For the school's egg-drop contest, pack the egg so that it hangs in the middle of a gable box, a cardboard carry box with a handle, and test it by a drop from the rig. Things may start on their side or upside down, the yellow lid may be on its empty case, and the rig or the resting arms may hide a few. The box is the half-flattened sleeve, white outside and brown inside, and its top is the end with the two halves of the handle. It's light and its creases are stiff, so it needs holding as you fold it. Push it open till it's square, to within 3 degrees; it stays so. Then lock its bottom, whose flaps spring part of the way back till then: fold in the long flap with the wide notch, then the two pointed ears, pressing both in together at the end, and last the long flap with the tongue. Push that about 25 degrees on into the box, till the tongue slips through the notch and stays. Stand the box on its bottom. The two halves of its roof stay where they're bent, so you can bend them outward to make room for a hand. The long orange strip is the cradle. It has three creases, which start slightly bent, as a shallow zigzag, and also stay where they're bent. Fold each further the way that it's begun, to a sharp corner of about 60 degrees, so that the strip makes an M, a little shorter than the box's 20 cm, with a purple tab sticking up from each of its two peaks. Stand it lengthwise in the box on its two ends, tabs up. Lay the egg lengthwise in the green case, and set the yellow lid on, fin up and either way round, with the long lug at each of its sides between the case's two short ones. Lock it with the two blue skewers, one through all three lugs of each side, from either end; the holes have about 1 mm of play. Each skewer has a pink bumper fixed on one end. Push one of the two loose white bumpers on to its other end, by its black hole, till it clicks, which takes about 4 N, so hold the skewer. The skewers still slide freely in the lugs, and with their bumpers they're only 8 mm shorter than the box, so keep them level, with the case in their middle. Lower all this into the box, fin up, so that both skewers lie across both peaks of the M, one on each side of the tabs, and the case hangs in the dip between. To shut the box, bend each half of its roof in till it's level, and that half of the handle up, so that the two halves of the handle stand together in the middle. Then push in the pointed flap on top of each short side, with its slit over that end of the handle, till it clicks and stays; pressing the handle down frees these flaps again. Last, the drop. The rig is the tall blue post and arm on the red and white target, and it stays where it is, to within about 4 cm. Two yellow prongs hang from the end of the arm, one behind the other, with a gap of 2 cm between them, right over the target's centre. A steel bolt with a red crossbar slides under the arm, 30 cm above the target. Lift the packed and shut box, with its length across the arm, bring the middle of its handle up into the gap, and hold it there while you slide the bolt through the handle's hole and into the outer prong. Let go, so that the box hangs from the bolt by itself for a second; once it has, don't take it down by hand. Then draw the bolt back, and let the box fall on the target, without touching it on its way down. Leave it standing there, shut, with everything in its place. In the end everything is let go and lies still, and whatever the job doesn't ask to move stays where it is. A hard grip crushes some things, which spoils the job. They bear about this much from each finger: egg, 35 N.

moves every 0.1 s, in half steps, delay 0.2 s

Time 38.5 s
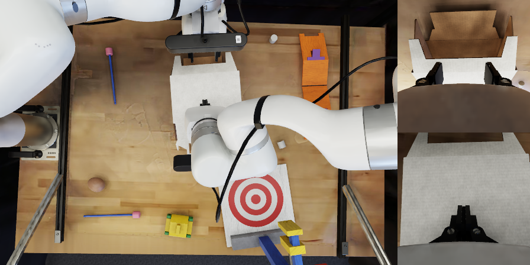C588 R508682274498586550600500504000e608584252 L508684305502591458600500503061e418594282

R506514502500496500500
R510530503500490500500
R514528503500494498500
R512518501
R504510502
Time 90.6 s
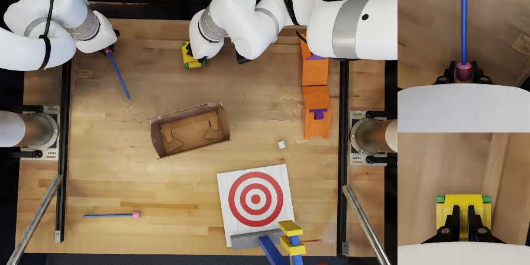C588 R498699317465594496487499599010e603592275 L432705321501600500411501454021e376574261

L517504491498420498490
L520504493498420498490
L518506493498424498490
L518504493500428498490
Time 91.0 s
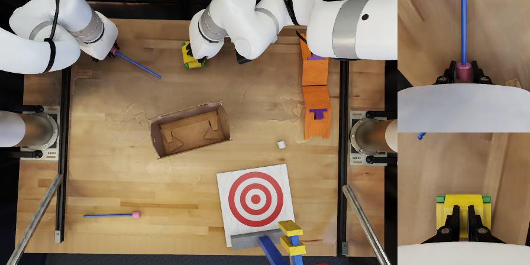C588 R498699317465594496487499599010e603592275 L436705319503600500458501409021e377574261

L514510493498444498490
L512516495498458498490
L516518499500478500490
L520518501
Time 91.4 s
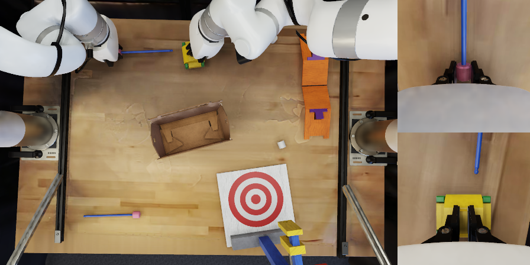C588 R498699317465594496487499599010e603592275 L440707318504600500508500400021e380574262

L522510503
L524502503
L516498503
L504500500
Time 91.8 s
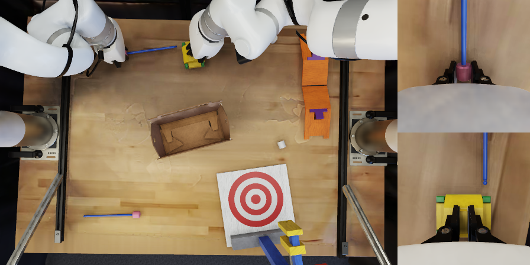C588 R498699317465594496487499599010e603592275 L444710318504600501514500401021e384575265

hold
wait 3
L506500504
L510498505
L518498505
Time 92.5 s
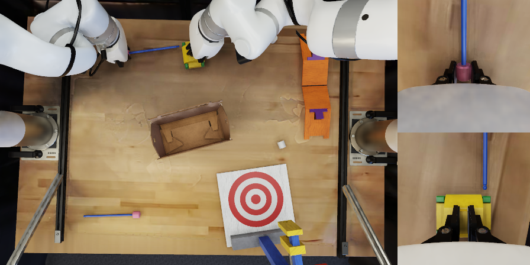C588 R498699317465594496487499599010e603592275 L445710318504600501513500401021e385575266

L522500503
L514500501
L504498502
hold
